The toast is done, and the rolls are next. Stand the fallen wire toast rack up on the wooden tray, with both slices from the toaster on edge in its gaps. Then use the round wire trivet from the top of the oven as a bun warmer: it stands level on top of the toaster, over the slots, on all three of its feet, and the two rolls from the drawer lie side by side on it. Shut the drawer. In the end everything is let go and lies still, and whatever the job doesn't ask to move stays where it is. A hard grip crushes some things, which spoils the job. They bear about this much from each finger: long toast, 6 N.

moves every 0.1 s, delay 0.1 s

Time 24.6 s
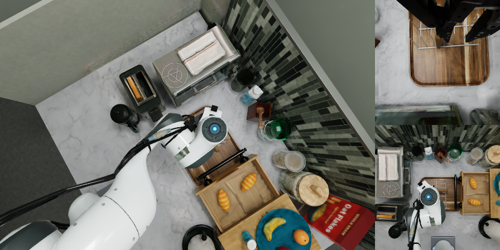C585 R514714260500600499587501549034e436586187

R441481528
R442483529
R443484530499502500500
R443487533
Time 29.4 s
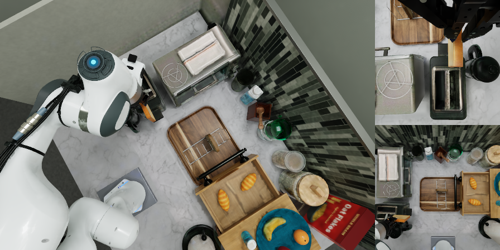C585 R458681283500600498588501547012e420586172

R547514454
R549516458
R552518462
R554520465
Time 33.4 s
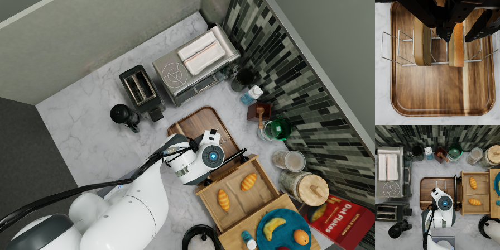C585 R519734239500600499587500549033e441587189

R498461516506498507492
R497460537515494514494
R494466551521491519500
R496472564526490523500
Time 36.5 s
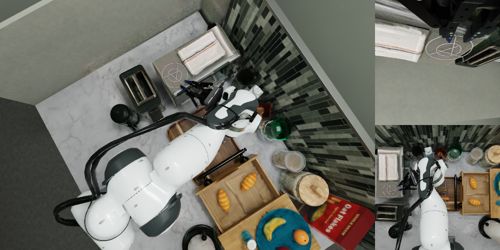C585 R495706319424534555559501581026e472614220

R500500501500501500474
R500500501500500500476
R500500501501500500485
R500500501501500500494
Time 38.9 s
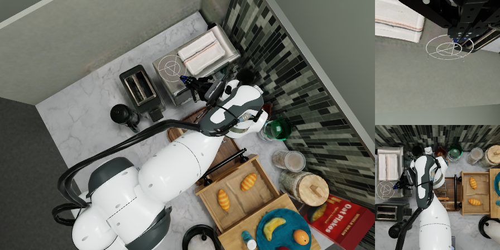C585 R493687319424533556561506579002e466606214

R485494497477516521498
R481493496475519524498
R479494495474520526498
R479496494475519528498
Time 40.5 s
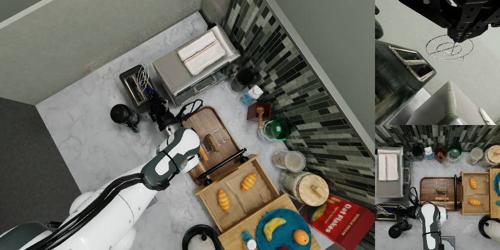C585 R456687308452514586440567456002e434586188

R484512497485513536498
R487513497487512532498
R490512498489510528498
R493507499492507519498
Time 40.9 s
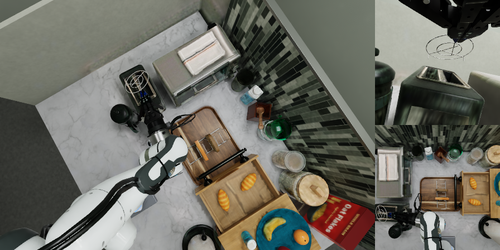C585 R449693306462511592410517460002e432586186

R496504500496504511498
R500500501498502505498
hold
hold
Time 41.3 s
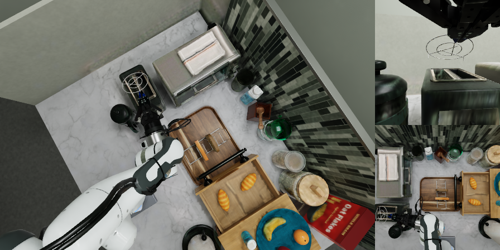C585 R448695306465511593407501464002e431586186

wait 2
R501503501
R501506501
R501514501
R501519501
R502520499
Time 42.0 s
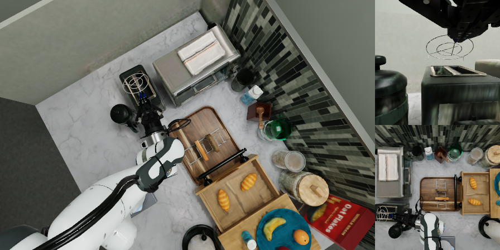C585 R448698306465512593407501464002e433586189

R503516497
R503513496
R503517495
R503518495
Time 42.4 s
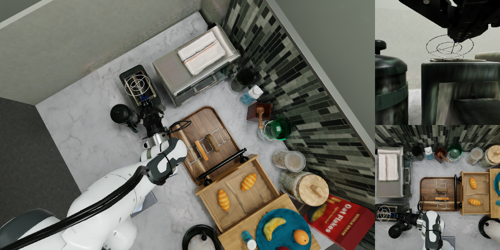C585 R448704305465511593406501465002e438588195

R503517496
R502512497
R502512498
R502509498
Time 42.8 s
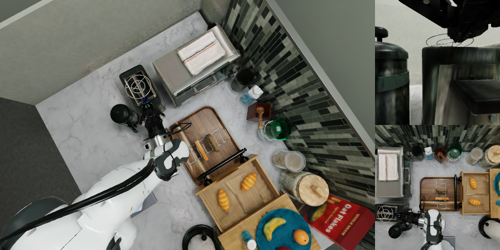C585 R449710303465511593406501465002e442590199

R501508499
R501504499500500499514
R501503499500500500510
R501502499500500500509
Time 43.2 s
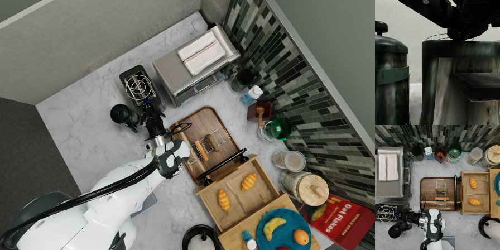C585 R449712303465511593406501465007e444591201

hold
hold
hold
hold
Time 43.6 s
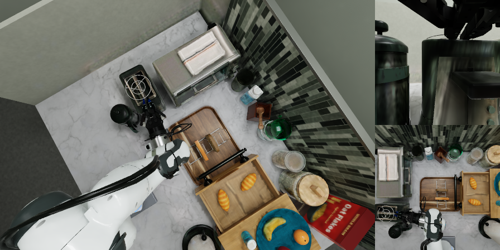C585 R449712303465511593406501465011e444591201

hold
hold
R501500496
R503500491
R510495481494501498538
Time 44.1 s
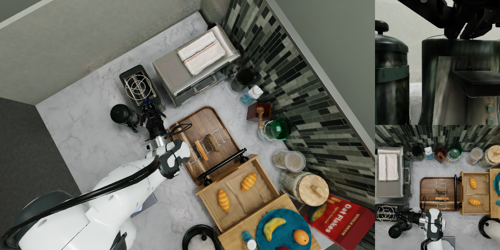C585 R449712302465511593407501464011e443590199

R515491473488502497538
R520480470477503493536
R521471472471503492527
R527473469468503491540
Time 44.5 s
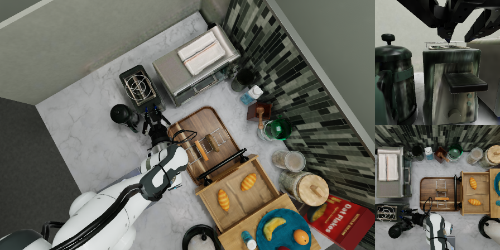C585 R457707291469533589406500467035e429586182

R529480464469503492539e447511449
R537494454474503493530
R542497450477503493522
R543503445481502495513
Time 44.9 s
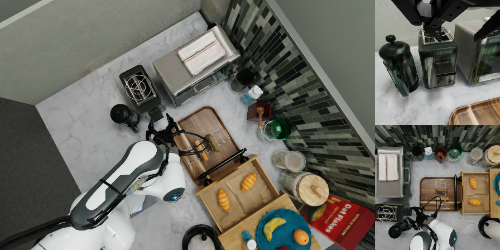C585 R471701276479569570404499472068e409588163

R541508446484501497505
R544510445485501497500
R544509446485501496500
R543508447485502496500
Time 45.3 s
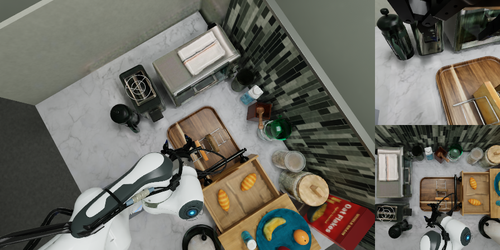C585 R489705252485585551404499474078e405589166

R543508447486502496500
R544508447485501496500
R544508447485501496500
R544508447485502496500
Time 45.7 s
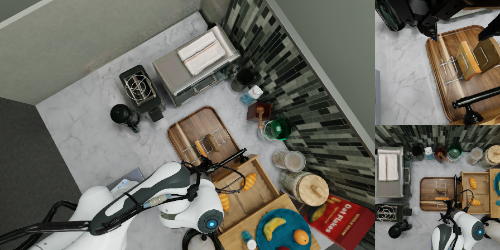C585 R507708228491594532403499476078e411587173

R544508446485502496500
R544510448486502496500
R544511449488502496500
R542515447491501497500
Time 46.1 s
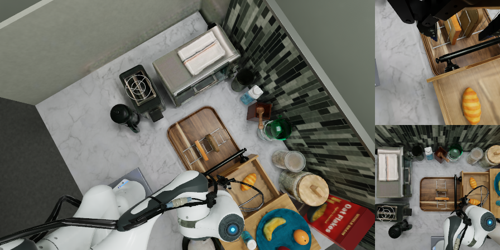C585 R526712205497599512402500479078e423585177

R540517446492501498500
R538521448495500498500
R536523452497500498500
R527530462
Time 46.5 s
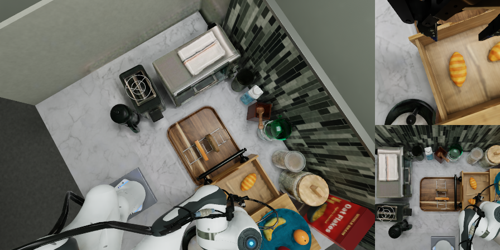C585 R541721181500600502402500480078e439586179

R521534472
R512535489
R507532497
R502521502
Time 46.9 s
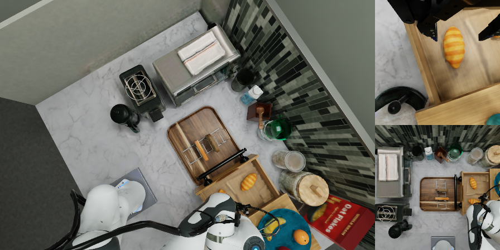C585 R548735170500600501402500480078e454590178

R502514503
R502504503
R502500503
R501498503
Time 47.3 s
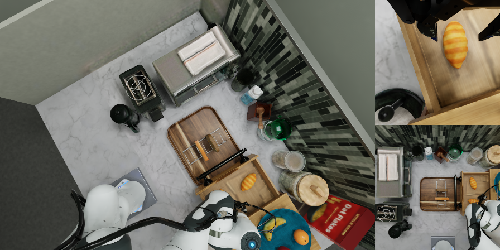C585 R548741170500600501402500480078e458592179

R501498503
R500499502
hold
hold
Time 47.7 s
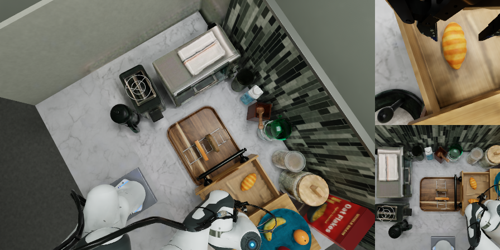C585 R548740171501600501402501480078e458592179

R500507498500497500500
R500514495500494500500
R501522495500497500500
R502524497
R502517500
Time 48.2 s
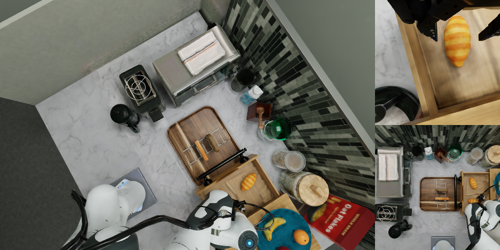C585 R548747169500600501403501475078e461594179

R502510500
R501503500500499500460
R501501500500499500460
R501501500500500500460
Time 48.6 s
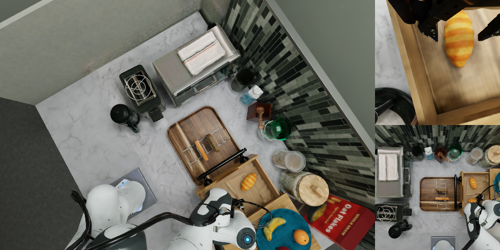C585 R548750170500600501403501475071e465595179

R501501500500500500460
R501501500500500500460
R501501500500500500460
R501501500500500500460
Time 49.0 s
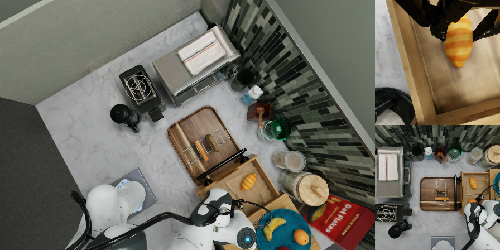C585 R548750170500600501403501475048e465595179

R501501500500500500460
R500500500
hold
R500491500
R500483500
R499462499
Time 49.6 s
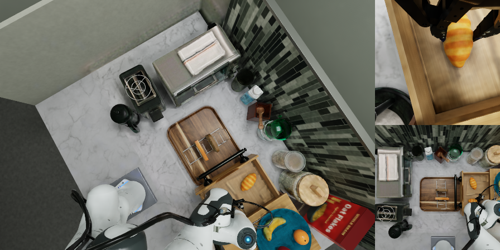C585 R549749170501600501403501475048e463595179

R498448499
R494442504500498501490
R490446508500496501490
R483459519500491501490
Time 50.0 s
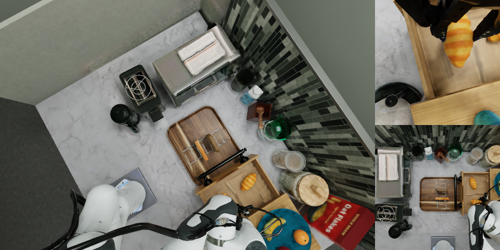C585 R548728171501600502404501473048e449589178

R476466527499486501490
R466478542499480500490
R461484548500476500490
R457489553500474500490
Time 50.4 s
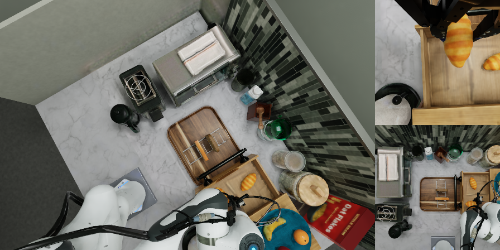C585 R538715185500600501414501449048e432586177

R457489553500473500490
R456490554500473500490
R456490554501474500490
R458490554501474500490
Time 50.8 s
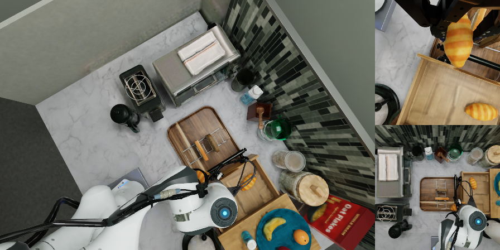C585 R521710208500600501441501419048e417586176

R457489554500473501490
R457490554500473501490
R458490554500474501490
R458490554500473500490
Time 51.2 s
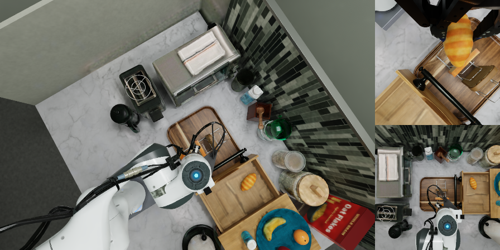C585 R504706232499600501479500402048e410587172

R457489554500473500490
R457489554501474501490
R459489553500475501490
R460492554500478501490
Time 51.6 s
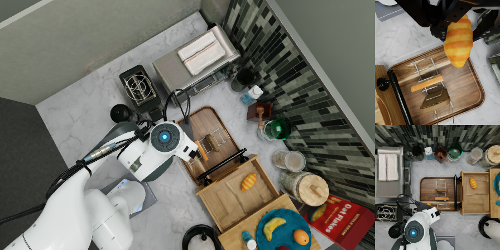C585 R486702256499600501520501402048e410587171

R459493554499481501490
R459495552500486501490
R460496552500490500490
R461499551500495500490
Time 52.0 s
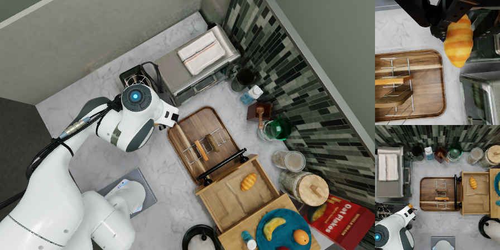C585 R468699279499600501545501411048e415586178

R461501551
R464501549
R464502548
R478506530
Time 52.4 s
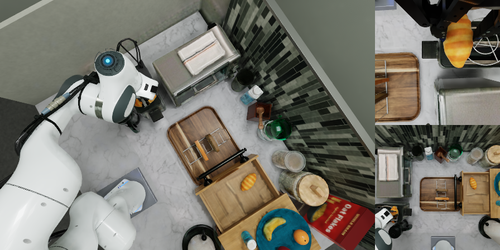C585 R452700301498600501548502412048e422586189

R491511513
R502507500
hold
hold
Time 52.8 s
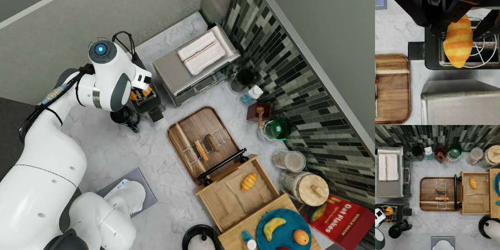C585 R447703307498600501547501412048e425587195

hold
hold
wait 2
R499506500
R497512499
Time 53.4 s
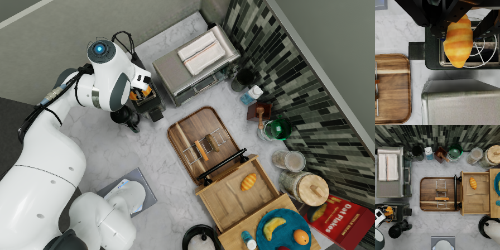C585 R447703306499600500547501412048e425587195

R497514500
R499512501
R500506502
R500505502
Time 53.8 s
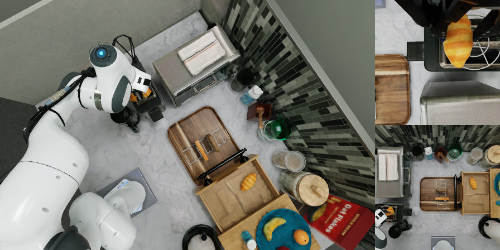C585 R446707306499600500547501412048e426587196

R500502501500500500517
R500501501500500500517
R500501501500500500517
R500501501500500500513
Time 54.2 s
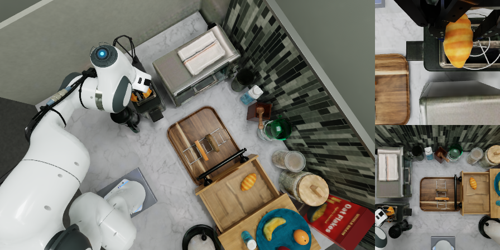C585 R447708306499600500547501412057e426587197

hold
hold
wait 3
R500493500
R500487500
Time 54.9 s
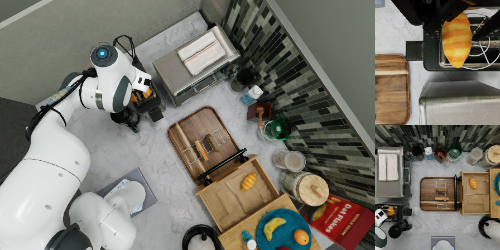C585 R447708306499600500547501412065e426587196

R502474497
R504466494
R520473482500498501500
R534487471500496501500
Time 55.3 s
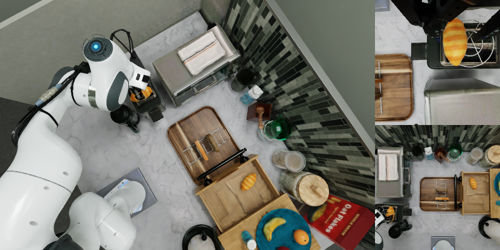C585 R449697305499600500548501412065e424586192

R548503461500495501500
R551507459500495501500
R552508458500495501500
R553508458501495500500
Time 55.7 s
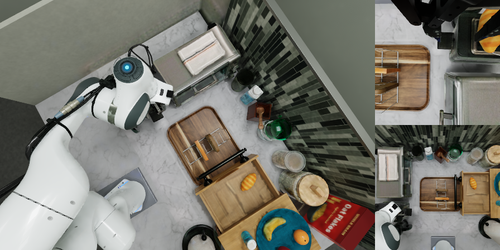C585 R469698289499600499553500415065e421585185

R552507459501495500500
R553507458501495500500
R553507458500495500500
R554508458500495500500
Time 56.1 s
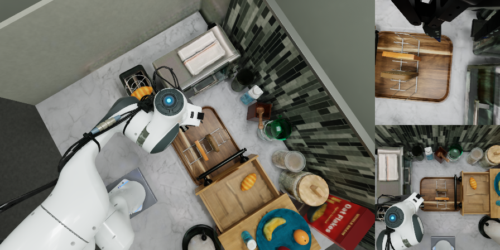C585 R493701271499600500559500419065e423585182

R553508460500495500500
R554508460501494501500
R554507460501494501500
R554507460500495500500
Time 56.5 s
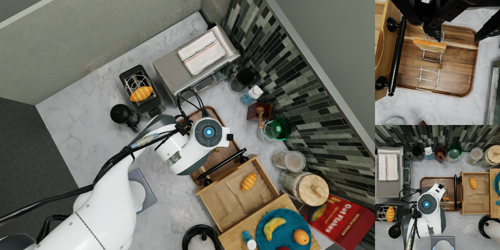C585 R516704253498600500565501424065e429585183

R554508460500495500500
R554508460500495500500
R555507459500495500500
R554507460500495500500
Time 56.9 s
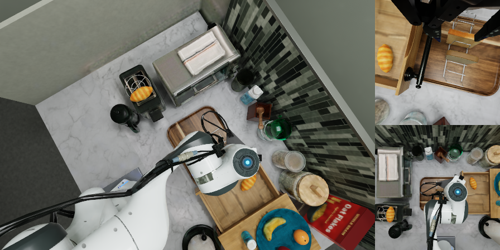C585 R539707235499600499570500429065e440587185

R552509461501495501500
R552511461501496501500
R551516460501497501512
R548519460500497501512
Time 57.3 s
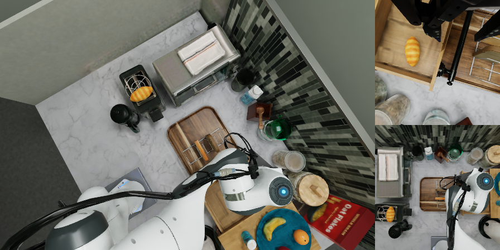C585 R561712217499600499574500433066e454591189

R544525460501498500511
R541527461
R531533470
R524537479
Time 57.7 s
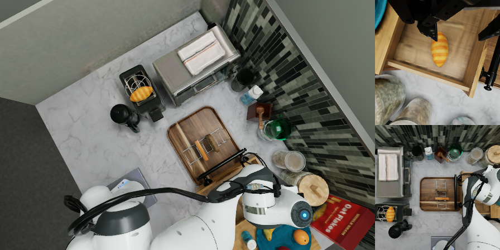C585 R579724199499600499575500434078e470599190

R513536492
R506533497
R501520501
R500512501
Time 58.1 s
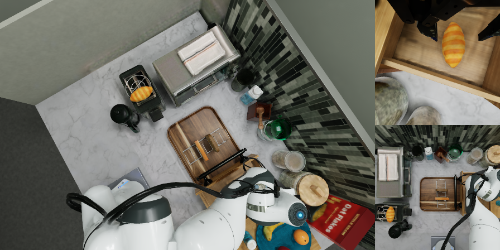C585 R584739195498600499576501435078e479607191

R500503501
hold
hold
hold
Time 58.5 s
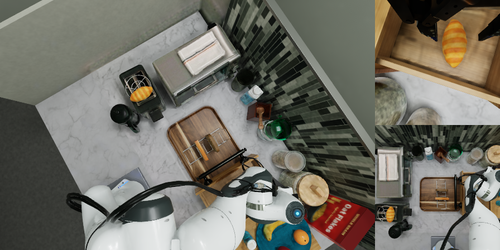C585 R584741195499600499576501435078e480608191

R500508501500501500500
R501516500500504500500
R501522500500503500500
R501521500
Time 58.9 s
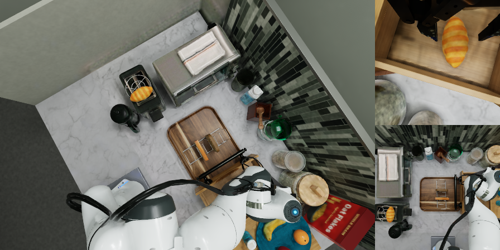C585 R584745195498600499574501432078e482609192

R501513501
R501508500
R501503501500500500460
R501500501500500500460
